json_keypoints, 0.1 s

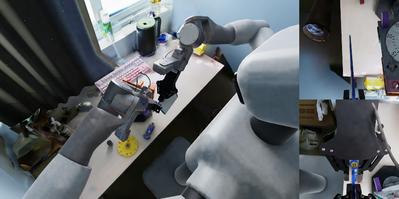R 291 -5 265, -12 62 -77, 99 9 -8, 4. L 288 21 258, 0 -59 -81, 99 9 -7, 13. Camera 91 256 798, 37 -36 -85, -69 -72 0
{"right": {"points": [304.6, -79.7, 358.0, 278.7, -6.1, 266.0, 302.4, -4.0, 264.2]}, "left": {"points": [288.0, 91.9, 354.8, 304.2, 22.5, 256.8, 271.1, 19.5, 259.1]}}

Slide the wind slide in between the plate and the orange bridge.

{"right": {"points": [304.7, -79.7, 358.0, 280.6, -6.0, 265.9, 300.5, -4.1, 264.3]}, "left": {"points": [288.1, 95.1, 357.4, 304.1, 26.2, 259.1, 270.9, 23.1, 261.5]}}
